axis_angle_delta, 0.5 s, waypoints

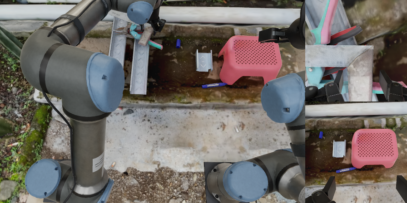R 370 -376 411, 47 0 -88, -2 -100 -1, 88. L 642 4 98, 3 7 -100, -37 -92 -8, 55. Camera -34 -37 973, 36 2 -93, 2 -100 -1

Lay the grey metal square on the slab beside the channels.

left position: -0.1 0.1 -0.7; rotation: 0.44 0.62 -0.65 0.1; gripper: 1.6
